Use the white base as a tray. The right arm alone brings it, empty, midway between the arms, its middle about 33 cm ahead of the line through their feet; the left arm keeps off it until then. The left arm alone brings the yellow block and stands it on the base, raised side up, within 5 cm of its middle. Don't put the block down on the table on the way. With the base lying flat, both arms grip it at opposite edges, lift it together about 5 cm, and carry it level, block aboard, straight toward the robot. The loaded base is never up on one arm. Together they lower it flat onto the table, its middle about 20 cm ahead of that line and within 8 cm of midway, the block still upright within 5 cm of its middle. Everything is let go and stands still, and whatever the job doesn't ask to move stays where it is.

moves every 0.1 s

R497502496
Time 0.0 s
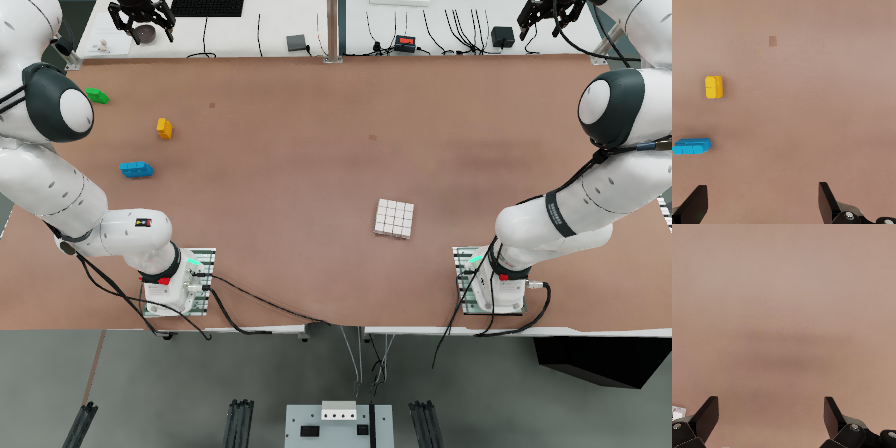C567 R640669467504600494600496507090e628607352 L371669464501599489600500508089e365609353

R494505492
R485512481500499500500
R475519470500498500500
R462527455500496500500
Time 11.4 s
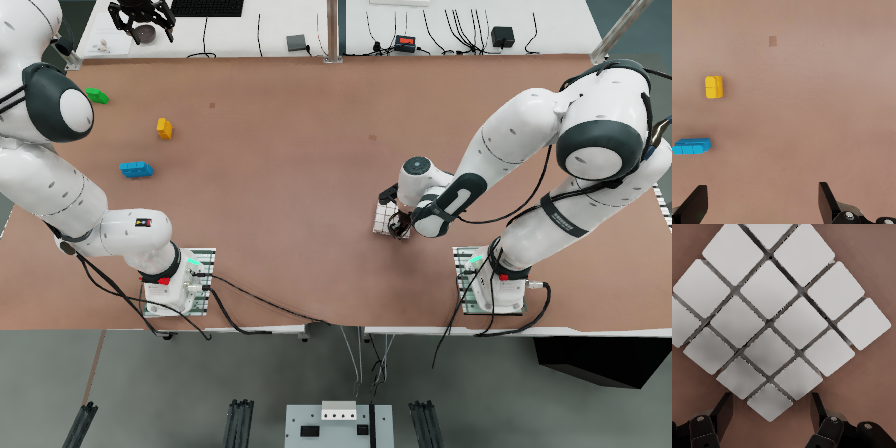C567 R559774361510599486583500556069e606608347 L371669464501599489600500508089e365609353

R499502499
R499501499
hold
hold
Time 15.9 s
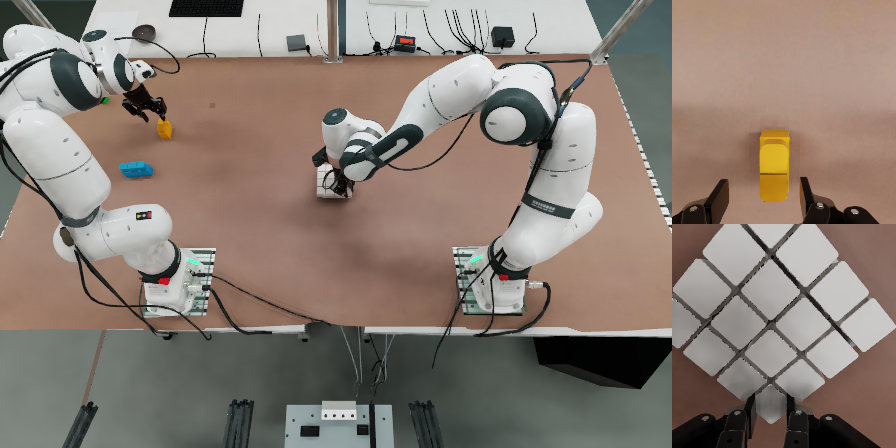C567 R508769399513598487571500571028e588629375 L323758473500600499600500506061e351624379

hold
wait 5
R500502500 L503502500
R500506500 L505504501
R500509500 L505513501
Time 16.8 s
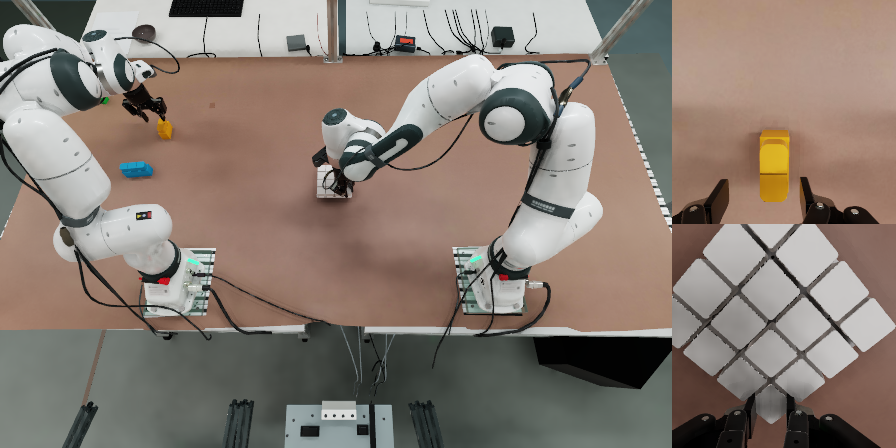C567 R509770399513598487571500571028e588630376 L323758473500600499600500506061e351624379

R500512500 L506523501500501500500
R499513500 L506534502
R497513501 L506543502
R496512501 L505543502
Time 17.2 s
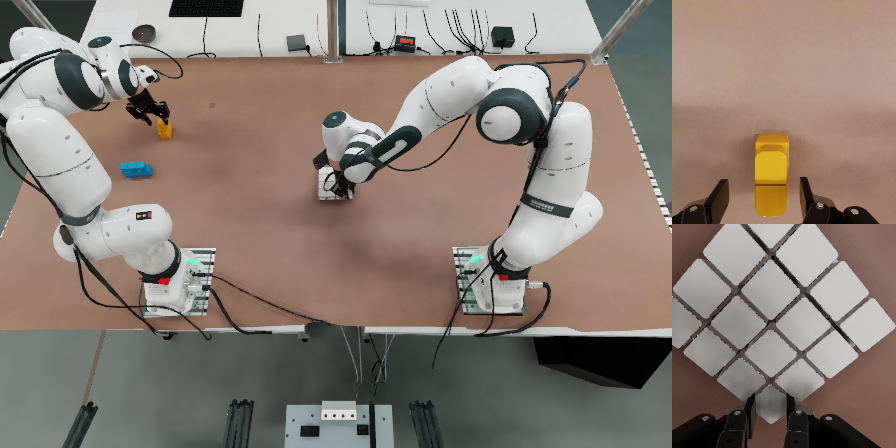C567 R510773398514598486570500571028e588631377 L324765472500600499600500506061e350627382

R495511501 L504538502
R495508501 L504528502
R495506501 L504519504
R495505501 L504511505
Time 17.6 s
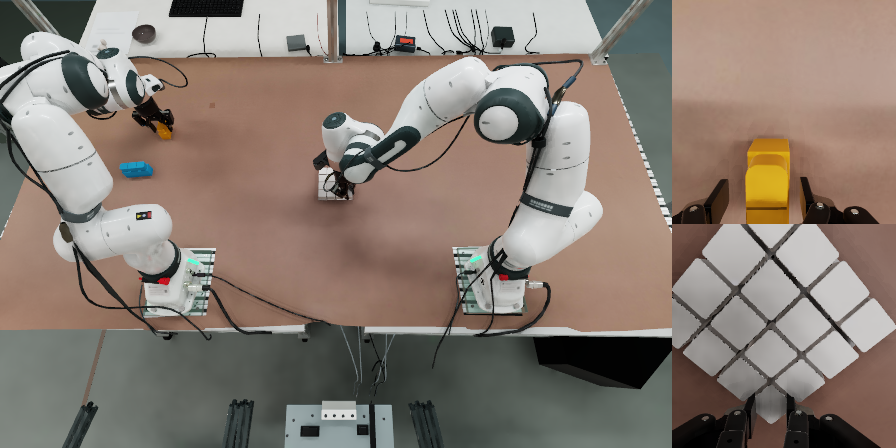C567 R509774398514598486570500571028e587632378 L324773472500600499600500506061e349630385

R495505501 L504507505
R495505501501500502539 L504505505
R496505500501500502539 L504505505
R496504500501500502539 L504505505501501500460
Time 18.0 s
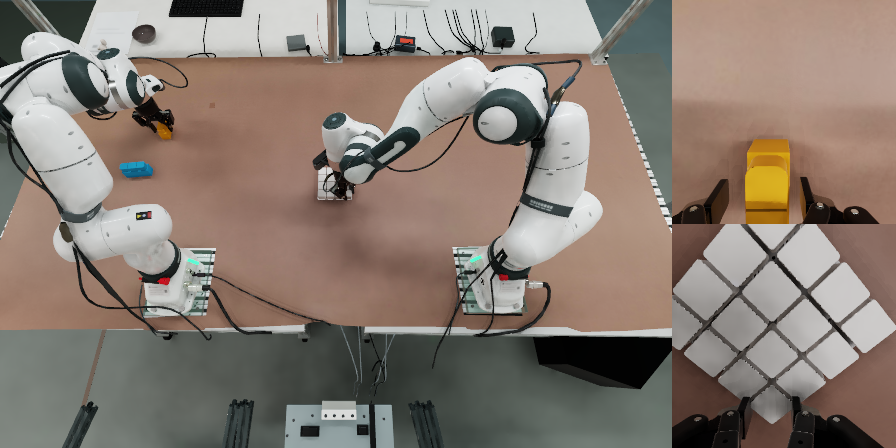C567 R509775399513598487570500571043e587632378 L324773472500600499600500506061e349631386

R498503499501500501530 L504505505501501500460
R500502499501500500517 L503505504501501500460
L502505503500500500460
L501504502500500500467
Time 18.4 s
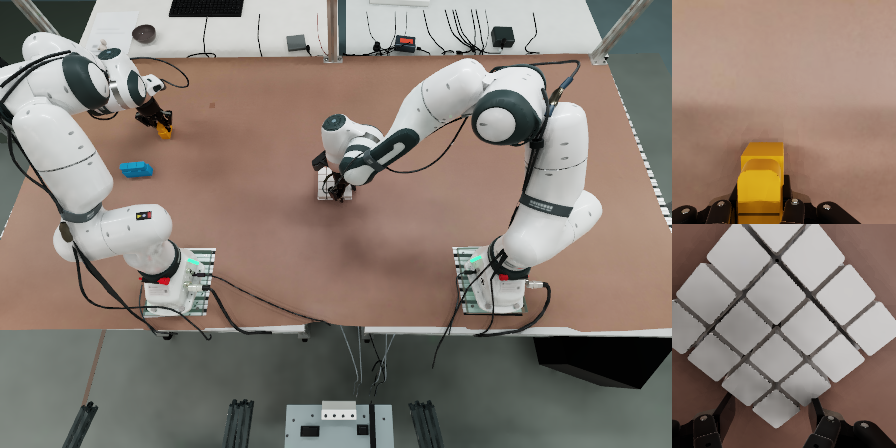C567 R508775399513598488570500571066e586633377 L325773473500600500600500505032e349631386

L500504501500500500468
L500504500500500500468
L500504500
L500504500
L500504500
L500504500
L500504499
L500504499
L500504499
L500504499
L500504499
R501494500 L500498499
R501490501 L500493499
R501478501 L505478497
R501466501 L510464496
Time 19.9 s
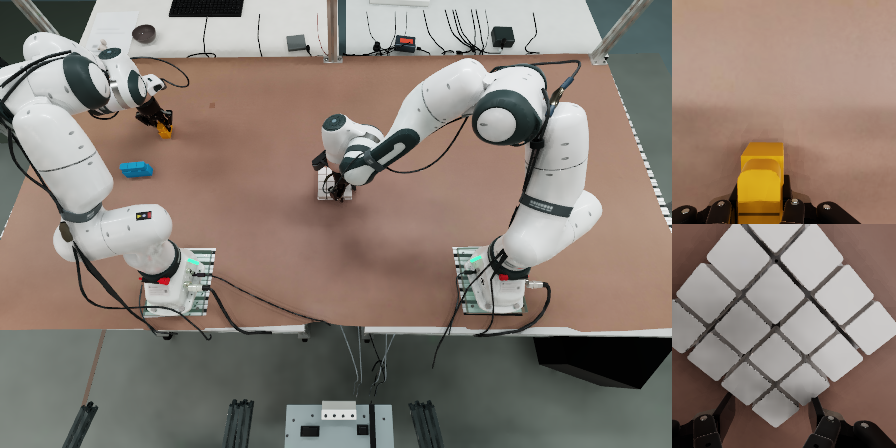C567 R508774399512599489570499571066e587632377 L325773474500600500600500505032e350630385

R507458506499505503500 L527453489
R514455508498511505500 L542443480
R524462514497521511490 L563445468
R531471520497528516490 L577451457
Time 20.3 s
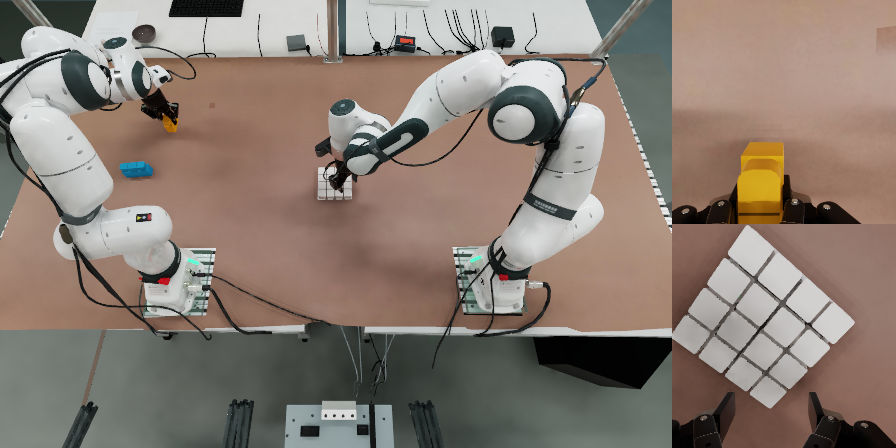C567 R508764404503599488579505561062e593626374 L337764474500600501600499503032e355625381

R534482522498533520483 L584463448499499500490
R535489522499535521492 L585472444
R534492521499535521486 L582479445
R532492520499535521492 L578483448
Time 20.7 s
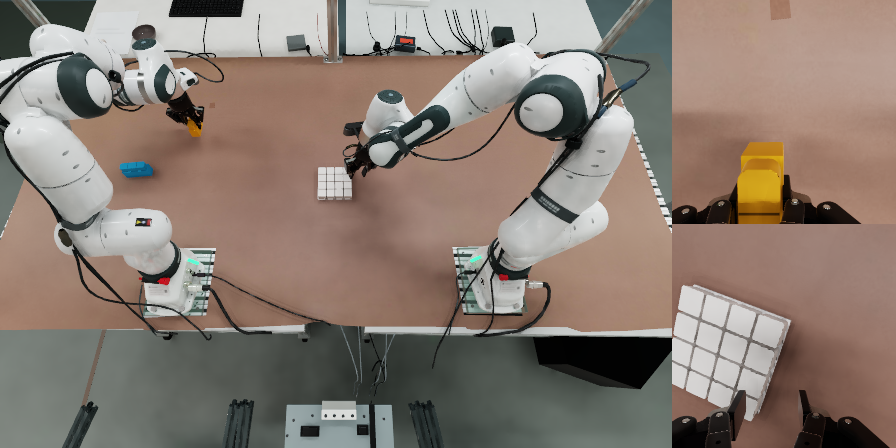C567 R517762413476597490593525527046e604620373 L366759463502600499600498502032e363618373

R529492520500529518488 L576485450
R528492521500525515495 L575485452
R521493516500516511495 L574484454501499503490
R513493511500510508500 L573484455501500503490
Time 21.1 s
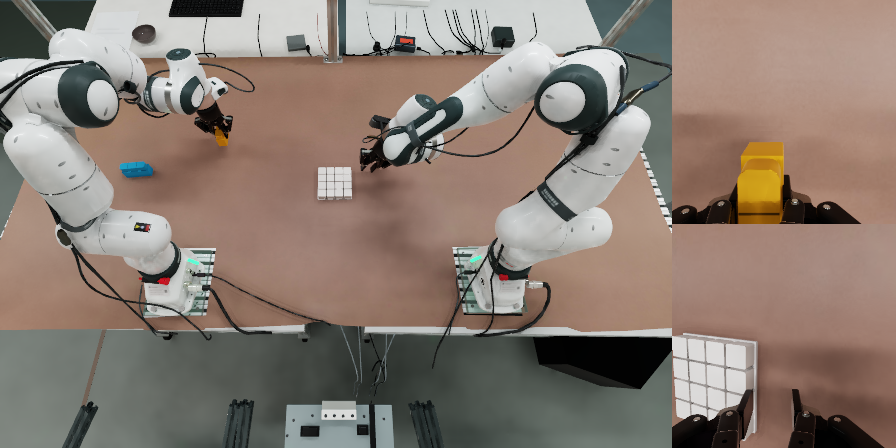C567 R526761419461592499592539502037e613618374 L393759452503600498600497502032e371615368

R504495505500504505500 L572484456502500503490
R497496501500501503500 L570484457503500504490
R494497499 L569485458503500504490
R493497499 L568485460503500504490
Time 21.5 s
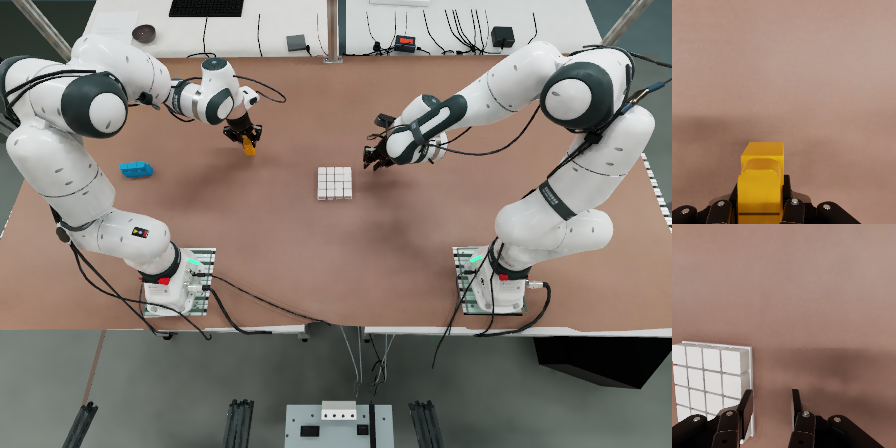C567 R527761420460592501592540499037e615618374 L417759443503600497600497501032e377615365

R493497499 L568485462503500504490
R493497499 L568486465503500504490
R494497500 L569487468503500504490
R496498501 L571489471503500504490
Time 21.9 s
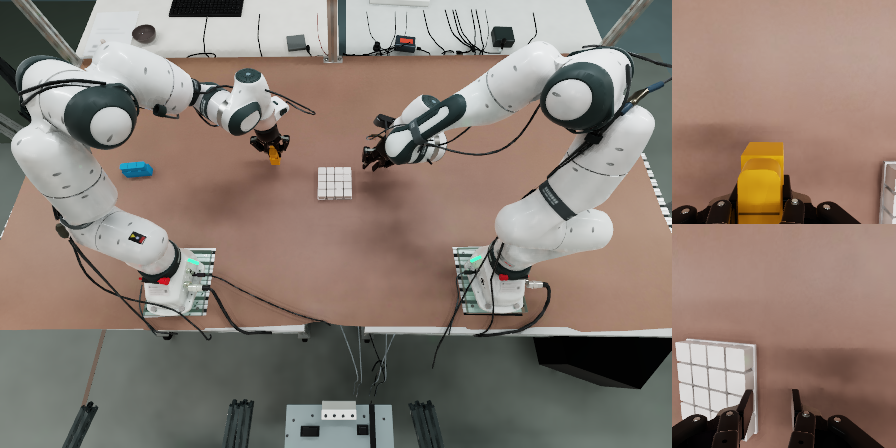C567 R526760419459591500591541500037e614618374 L445757429503600498600497500032e384615362

R497499502 L573492472502500504490
R498499503 L574495474501500504490
R498499503 L575498476501500504490
R499499503 L575500478502499504490
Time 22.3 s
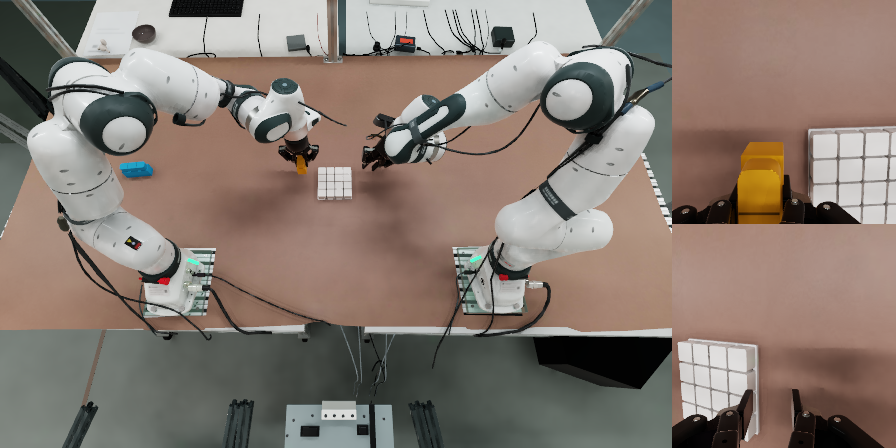C567 R526760420459591501591541500037e615618374 L470756419503600498600497499032e393619363

L569503481502499504490
L563505484502499503490
L550507489502499503490
L538509495503499503490
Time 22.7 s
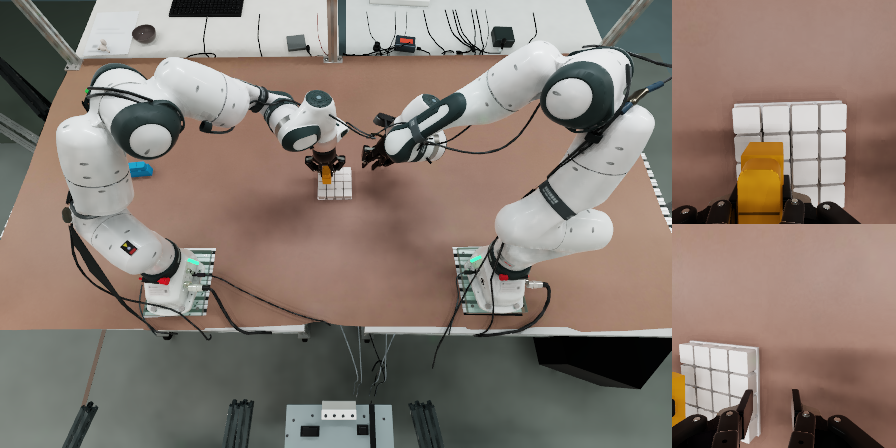C567 R526760420458591500591542500037e615618375 L491760410503600497600497499032e402625366

L522508501503499504490
L510506506503499504490
L501501509504498504490
L495495511504498503490
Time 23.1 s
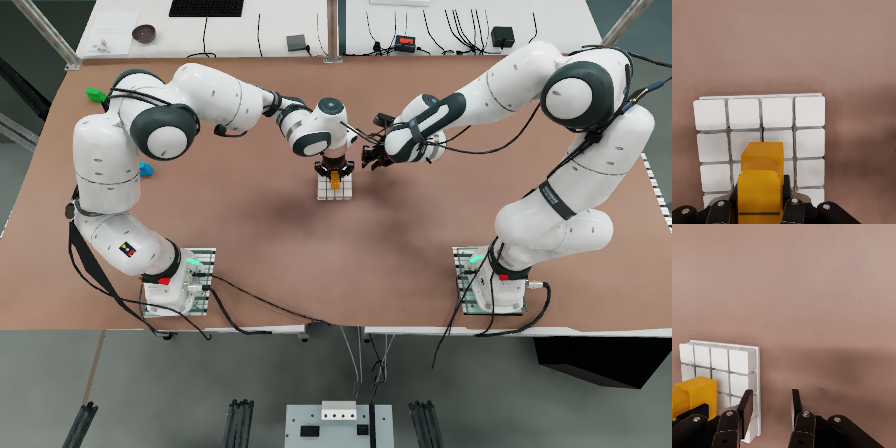C567 R526760420458591500591542500037e615618375 L497765409503600496600497499032e407630369

L493491511504499503490
L493489510505499503490
L493488509505499503490
L493489509505499503490
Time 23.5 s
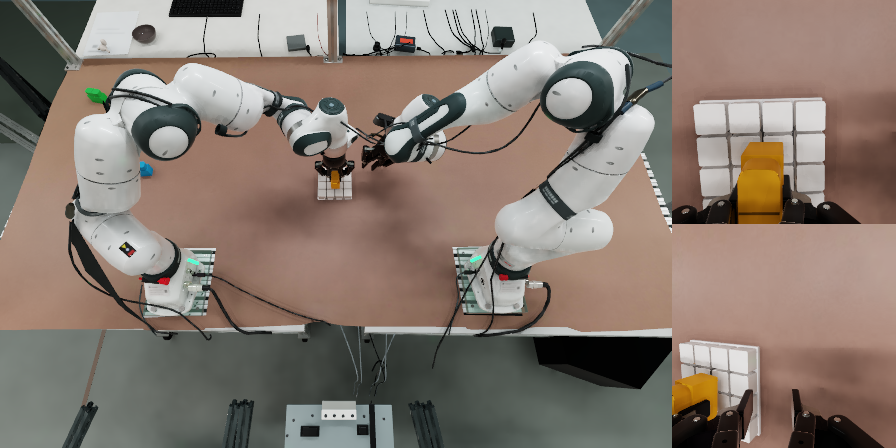C567 R526760420458591500591542500037e615618375 L497765410502600497600498499032e407630369

L493489507504499503490
L493490504502499502490
L494492502
L495494500
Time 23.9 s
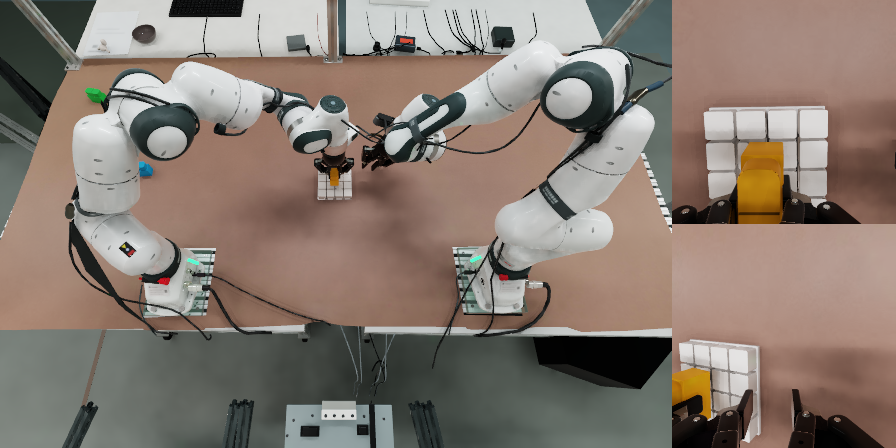C567 R526760420458591500591542500037e615618375 L496762412500600499600500500032e407630369

L496497499
L497500497
L497502497
L497502497
